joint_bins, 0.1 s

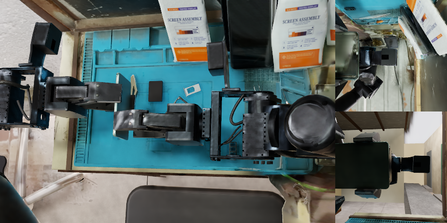R joints -52 -62 100 -121 -129 16 26, 231 9 157, 0 100 0, 0 0 -100, 83. L joints -1 35 -18 -105 124 68 4, 274 11 158, -1 -100 -4, -1 -4 100, 67. Camera 145 -197 726, 18 23 -96, 3 -97 -23

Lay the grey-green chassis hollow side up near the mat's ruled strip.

124 122 127 126 127 134 120 200 128 134 127 123 138 124 143 137
